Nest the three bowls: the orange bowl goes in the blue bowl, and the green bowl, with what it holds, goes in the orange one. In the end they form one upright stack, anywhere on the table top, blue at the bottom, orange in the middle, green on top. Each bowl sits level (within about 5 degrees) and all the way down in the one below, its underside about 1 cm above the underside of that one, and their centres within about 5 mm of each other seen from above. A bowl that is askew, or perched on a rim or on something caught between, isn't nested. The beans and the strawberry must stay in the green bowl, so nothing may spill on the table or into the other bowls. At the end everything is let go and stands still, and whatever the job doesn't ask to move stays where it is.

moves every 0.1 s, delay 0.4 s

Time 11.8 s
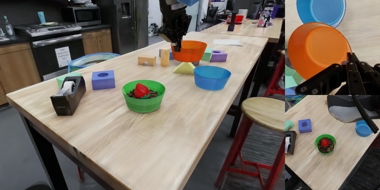C529 R529537388520596517428526436002e596427300

R521500487499498503498
R519500489498499503498
R515499491498499502498
R512499493498499502498
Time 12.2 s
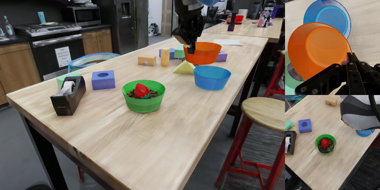C529 R538537382520596517428526436002e602426293

R507498496499498502498
R505500498499498502498
R504502499499498502498
R504504499499498502498
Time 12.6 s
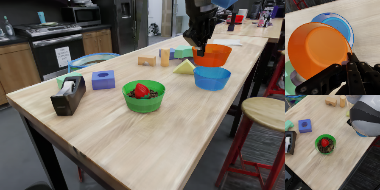C529 R544538379520596517428526436002e606426289

R505504500499498502498
R503502501
R502499503
R500497504
